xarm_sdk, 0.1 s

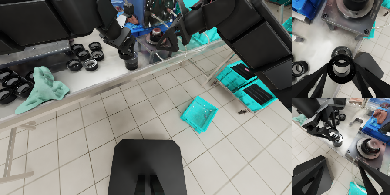R 567 -37 151, 32 67 -67, 91 -42 0, 85. L 585 111 100, 34 -25 -91, -59 -81 0, 66. Base. Camera 219 27 343, 49 -1 -87, 1 -100 2
right.set_servo_cartesian([567.0, -37.5, 151.1, 179.9, -47.9, 65.0])
right.set_gripper_position(722)
left.set_servo_cartesian([584.6, 110.9, 99.9, -179.8, -24.7, -36.4])
left.set_gripper_position(565)
base.move(0.0, 0.0, 0.0)

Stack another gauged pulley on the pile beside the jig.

right.set_servo_cartesian([567.2, -37.8, 150.9, 180.0, -47.8, 64.8])
right.set_gripper_position(728)
left.set_servo_cartesian([585.1, 110.7, 101.2, -179.8, -24.9, -36.4])
left.set_gripper_position(466)
